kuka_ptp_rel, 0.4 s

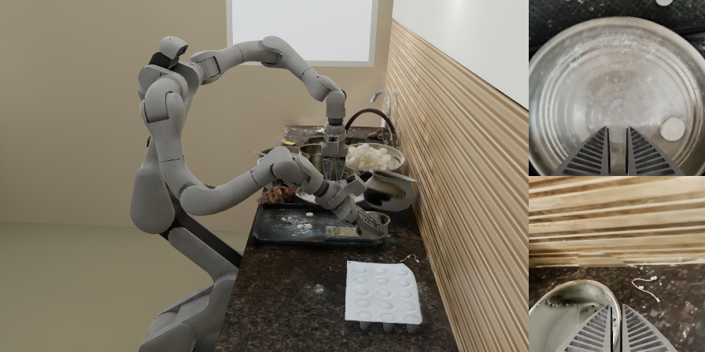R joints -57 -16 1 -112 41 -73 -13, 531 -190 79, 75 23 -63, 15 -97 -18, 10. L joints -40 45 130 -97 -32 34 -57, 387 243 65, 1 0 -100, -100 10 -1, 20. Base. Camera 370 -1748 816, -12 93 -34, 99 13 0

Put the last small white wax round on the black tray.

R: PTP_REL {A1 -7.15, A2 -2.84, A3 4.44, A4 -7.98, A5 7.04, A6 -1.17, A7 -4.01}
R: GRIP(0.0)
L: PTP_REL {A1 1.08, A2 -5.54, A3 -2.88, A4 -0.11, A5 -3.00, A6 5.26, A7 0.40}
L: GRIP(16.1)
SET_base({forward 0.0, left 0.0, turn_left -0.05})
